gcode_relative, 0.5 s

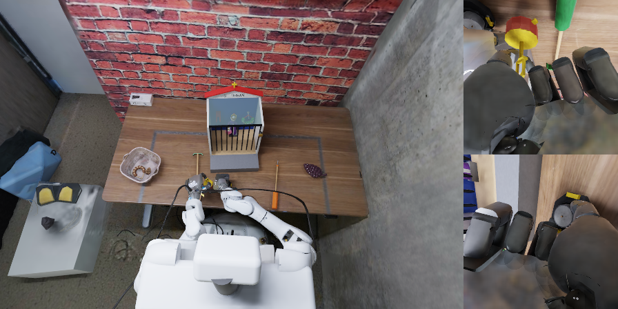R 455 33 26, 43 -38 -82, -66 -75 0, 32, tips -20 -136 248, -18 -177 248, -3 -137 150, 18 -140 143, 34 -152 127. L 438 132 96, 34 -37 -87, 73 68 0, 9, tips -40 157 233, -41 173 233, -19 146 142, 0 151 132, 19 159 122. Camera -95 -1 1457, 46 1 -89, 6 -100 2

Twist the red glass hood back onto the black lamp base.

T1 G91 G1 X-1.0 Y-2.0 Z6.6 A0.1 B-0.1 C0.0 S43.8
T1 M100 (thumb) -1.8 3.7 1.1
T1 M100 (index) -1.0 -2.9 0.8
T2 G91 G1 X0.0 Y0.0 Z0.0 A0.0 B0.0 C0.0 S0.0
